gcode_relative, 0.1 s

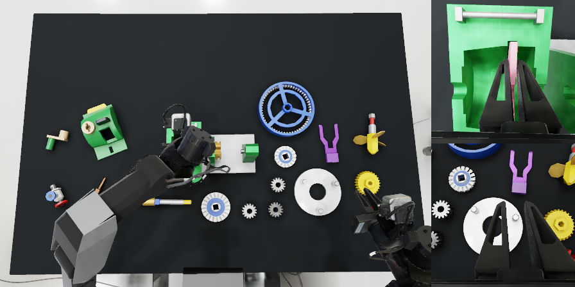R 301 -332 194, 78 11 -62, 14 -99 0, 16. L 431 79 107, 49 0 -87, 2 -100 1, 6. Camera 325 3 853, 14 0 -99, 0 -100 0

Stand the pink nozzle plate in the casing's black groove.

T1 G91 G1 X0.0 Y0.0 Z0.0 A0.0 B0.0 C0.0 S16.5
T2 G91 G1 X0.2 Y-0.2 Z-1.2 A0.0 B0.0 C0.0 S0.0
